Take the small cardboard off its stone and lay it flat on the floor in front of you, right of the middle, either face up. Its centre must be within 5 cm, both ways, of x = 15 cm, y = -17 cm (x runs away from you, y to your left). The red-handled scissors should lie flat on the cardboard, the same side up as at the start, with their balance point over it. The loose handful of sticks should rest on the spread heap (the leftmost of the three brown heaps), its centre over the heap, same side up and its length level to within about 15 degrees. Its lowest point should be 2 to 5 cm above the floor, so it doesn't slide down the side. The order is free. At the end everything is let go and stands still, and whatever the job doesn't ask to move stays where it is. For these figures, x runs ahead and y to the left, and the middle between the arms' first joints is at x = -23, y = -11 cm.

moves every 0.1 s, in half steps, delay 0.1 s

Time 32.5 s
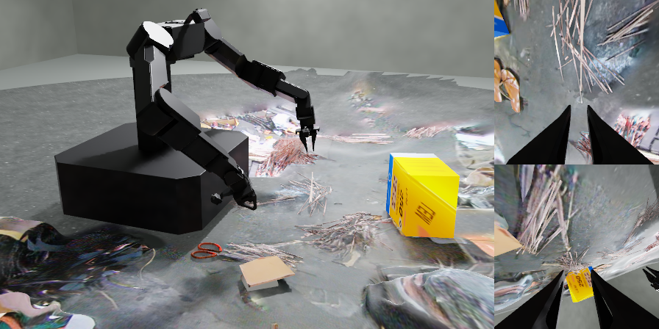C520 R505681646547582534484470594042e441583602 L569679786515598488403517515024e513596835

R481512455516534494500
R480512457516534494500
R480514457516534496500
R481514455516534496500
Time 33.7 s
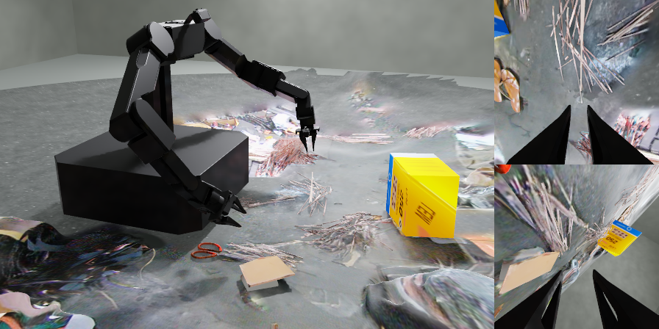C520 R497686629578560519535434566047e425590603 L569679786515598488403517515024e513596835

R479522461516534496500
R484522467516532494500e474532514
R485526471516532494500e476536518
R484528475519534493500
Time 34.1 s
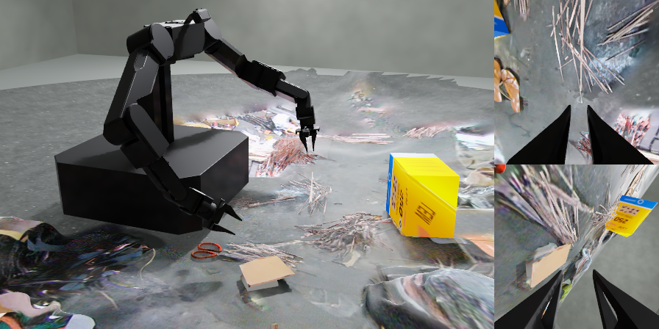C520 R493689621584554505546423545047e420595605 L569679786515598488403517515024e513596835

R484528475519532493500
R483530473516534494494
R483530473516534494494
R484528475518532495494
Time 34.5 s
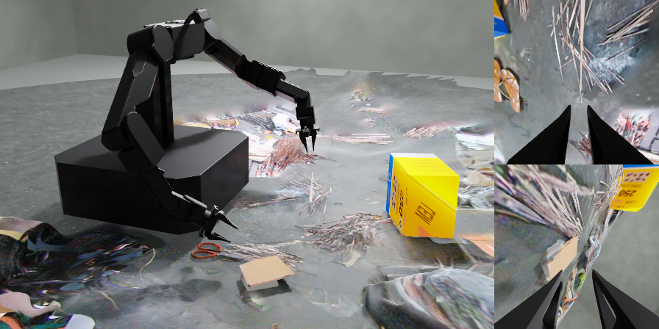C520 R490693617587549494549417525043e418601608 L569679786515598488403517515024e513596835

R484530475518532495500
R489520487509518496500
R489520489509516498500
R490516483512520495500
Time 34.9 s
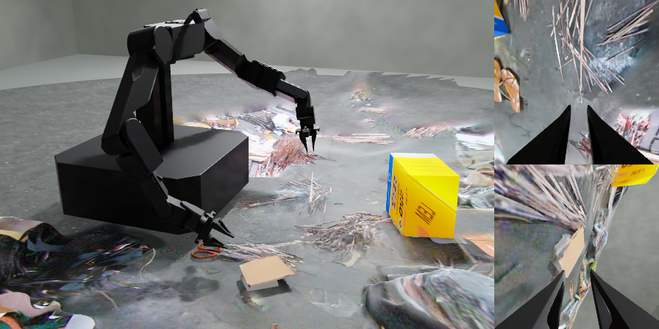C520 R488697613587547483549413507039e416606612 L569679786515598488403517515024e513596835

R488518484509520496500
R491516495506512500500
R493512494507510498495
R495510488507514496495
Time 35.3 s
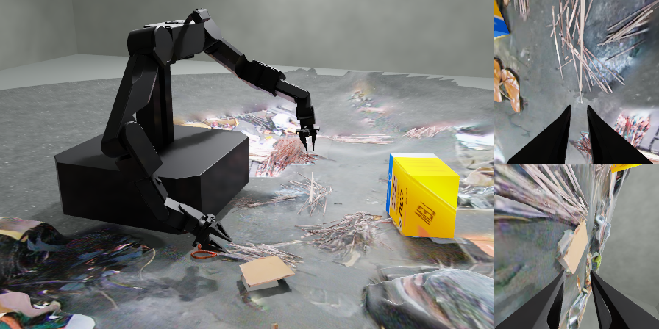C520 R487699611586546477546411495037e415609614 L569679786515598488403517515024e513596835

R490516489507516498500
R489516493509516498500
R491514494509514498500
R495508495504508499500
